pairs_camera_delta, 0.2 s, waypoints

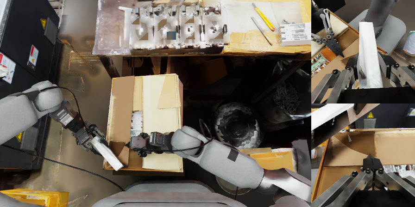R -121 173 942, -72 15 68, 8 -95 29, 0. L -197 183 881, 52 68 52, -72 67 -17, 34. Camera 846, -5 -29 -96

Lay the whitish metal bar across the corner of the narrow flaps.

R: position x=+0 y=+0 z=+0 rotation rx=-0.1 ry=+0.0 rz=+0.0 | L: position x=+13 y=+24 z=+9 rotation rx=-0.1 ry=+1.4 rz=+2.7 grip=-34
